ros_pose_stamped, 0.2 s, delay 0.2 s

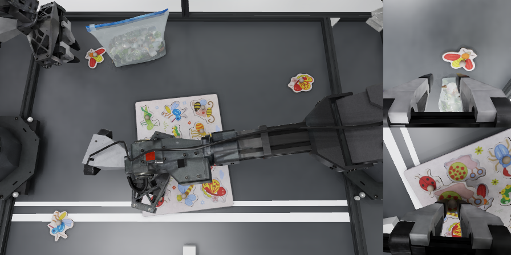R -55 66 77, 0 0 -100, 96 -26 0, 11. L 262 293 72, 1 -30 -95, 100 8 -2, 31. Camera -130 -13 704, 29 1 -96, 0 -100 -1
right_pose: {position: {x: -0.0551, y: 0.0657, z: 0.0775}, orientation: {x: -0.794, y: -0.607, z: 0.001, w: 0.003}}
right_gripper: {position: 0.0115}
left_pose: {position: {x: 0.2621, y: 0.2934, z: 0.0720}, orientation: {x: 0.670, y: 0.727, z: -0.109, w: 0.105}}
left_gripper: {position: 0.0308}

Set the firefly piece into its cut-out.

right_pose: {position: {x: -0.0532, y: 0.0874, z: 0.0547}, orientation: {x: -0.798, y: -0.603, z: -0.009, w: 0.014}}
right_gripper: {position: 0.0000}
left_pose: {position: {x: 0.3090, y: 0.2717, z: 0.0437}, orientation: {x: 0.666, y: 0.730, z: -0.105, w: 0.113}}
left_gripper: {position: 0.0312}
